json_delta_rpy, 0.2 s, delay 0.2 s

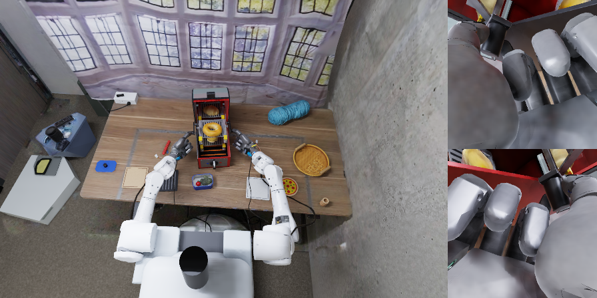R 667 -95 177, 54 80 26, -37 -5 93, 17, tips -41 -152 233, -41 -177 234, -15 -137 142, 7 -135 145, 23 -142 130. L 636 139 176, 71 -65 25, 37 5 -93, 16, tips -34 151 228, -35 179 230, -12 139 145, 10 140 147, 28 145 133. Camera -161 -49 1350, 52 0 -86, 4 -100 2

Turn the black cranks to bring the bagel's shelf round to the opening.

{"right": {"position": {"x": -0.1, "y": -8.6, "z": 0.5}, "rotation": {"roll": -0.3, "pitch": -0.7, "yaw": 0.7}, "grip": 0.53, "thumb": {"thumb_x": -2.9, "thumb_y": 6.1, "thumb_z": 1.3}, "index": {"index_x": -2.6, "index_y": -8.0, "index_z": 1.4}}, "left": {"position": {"x": -3.4, "y": 12.1, "z": -0.9}, "rotation": {"roll": 0.4, "pitch": -0.1, "yaw": -0.5}, "grip": 0.55, "thumb": {"thumb_x": -2.7, "thumb_y": -6.5, "thumb_z": 1.4}, "index": {"index_x": -2.6, "index_y": 8.0, "index_z": 1.6}}}
